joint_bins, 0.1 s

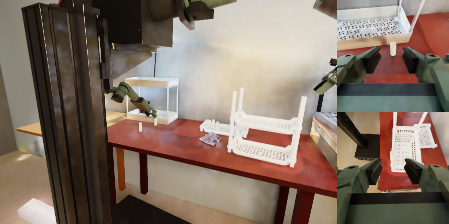R joints 101 -38 -52 -73 88 129 -90, 342 -587 335, -5 60 -80, 100 7 -1, 46. L joints 77 77 -28 -101 28 77 -85, 455 278 81, 74 0 -67, 0 -100 -1, 45. Camera -568 -495 429, 82 51 -24, 53 -85 1

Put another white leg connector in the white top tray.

128 128 128 128 128 128 128 156 125 129 127 136 125 123 127 131
